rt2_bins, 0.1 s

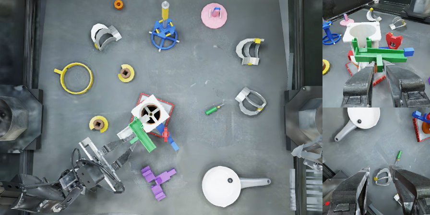R -79 -291 245, -18 41 -89, 58 78 24, 30. L -61 82 126, 58 -77 -25, -80 -60 1, 8. Camera -4 6 721, 6 0 -100, 0 -100 0

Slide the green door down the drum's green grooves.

0 128 128 128 128 128 128 126 128 128 128 128 128 128 255
